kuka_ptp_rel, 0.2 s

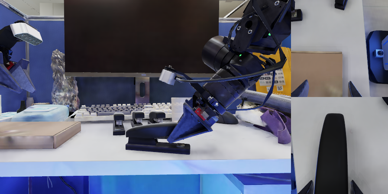R joints 22 104 55 -8 -35 -45, 331 -58 31, 15 69 -71, 98 -22 0, 43. L joints 9 110 89 -74 43 99, 355 244 118, 1 -70 -71, -100 -4 2, 46. Camera -32 -5 117, 100 1 -4, 1 -100 0

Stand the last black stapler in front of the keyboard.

R: PTP_REL {A1 1.11, A2 1.31, A3 1.66, A4 -1.34, A5 1.73, A6 0.21}
R: GRIP(43.6)
L: GRIP(45.8)
